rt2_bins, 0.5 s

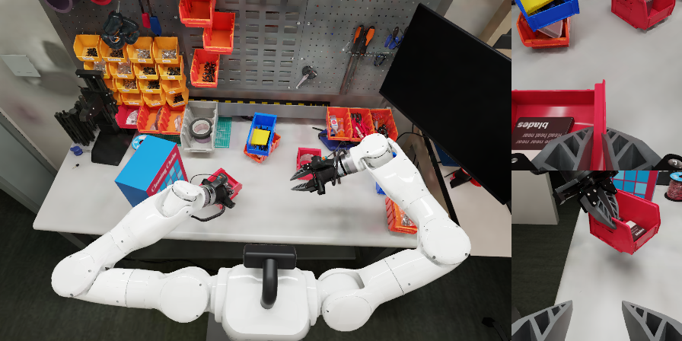R 383 -105 246, -7 82 -57, 100 7 -2, 35. L 395 127 157, 54 -45 -71, -66 -75 -2, 2. Camera -161 41 1122, 56 0 -83, 3 -100 3

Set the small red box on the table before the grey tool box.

0 128 128 128 128 128 128 141 153 166 108 128 127 178 255
